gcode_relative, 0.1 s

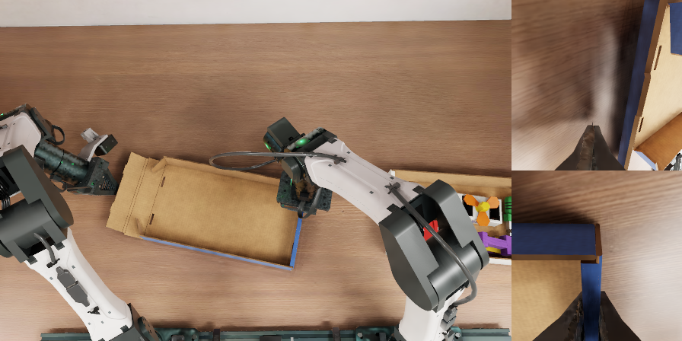R 272 -59 32, -9 -3 -100, -21 -98 5, 9. L 317 345 21, -15 -58 -80, -16 -78 60, 0. Camera 33 30 886, 35 1 -94, -1 -100 -1

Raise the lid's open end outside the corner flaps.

T1 G91 G1 X0.1 Y-0.4 Z0.0 A0.0 B0.0 C0.0 S0.0
T2 G91 G1 X-1.9 Y-7.0 Z4.0 A-0.2 B0.2 C-0.1 S0.0
